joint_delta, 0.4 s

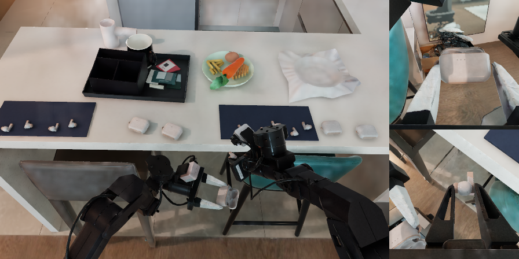R joints 23 123 -83 4 15 -12, 456 -87 44, 55 50 -66, 68 -74 1, 23. L joints -29 154 -73 -83 -72 -7, 357 -53 8, -21 -98 -2, -98 21 0, 59. Camera 5 15 751, 61 2 -79, 6 -100 2

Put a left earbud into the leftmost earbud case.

R466471425721602331477 L500500500500500500460
